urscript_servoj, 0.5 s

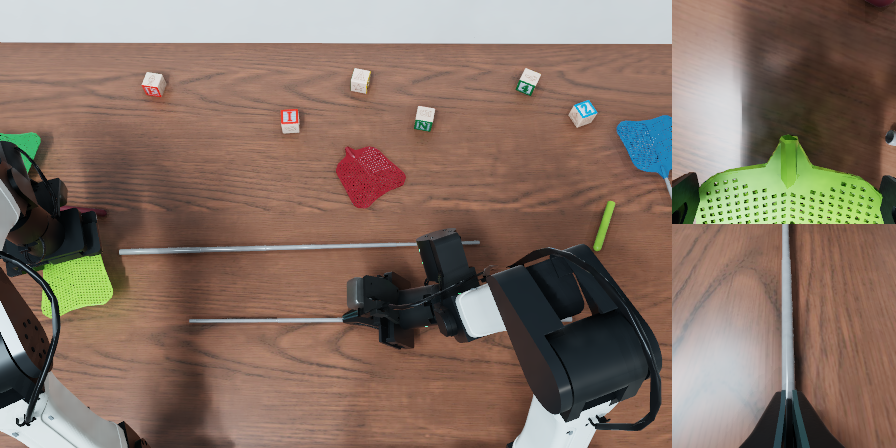R joints 21 109 31 17 -54 -56, 234 -22 18, -1 86 -52, 100 1 0, 6. L joints 25 109 72 -48 0 9, 321 411 59, 8 6 -100, 30 -95 -3, 86. Camera 3 -16 893, 41 2 -91, 1 -100 -2
servoj([0.3612, 1.8978, 0.5338, 0.2963, -0.9351, -0.9806]) # right
rq_move(239) # right
servoj([0.4380, 1.9085, 1.2536, -0.8347, -0.0007, 0.1558]) # left
rq_move(15) # left

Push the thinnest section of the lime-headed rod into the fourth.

servoj([0.3658, 1.8622, 0.5108, 0.3112, -0.9477, -0.9539]) # right
rq_move(253) # right
servoj([0.3786, 1.8344, 1.1267, -0.7937, 0.0480, 0.5455]) # left
rq_move(27) # left
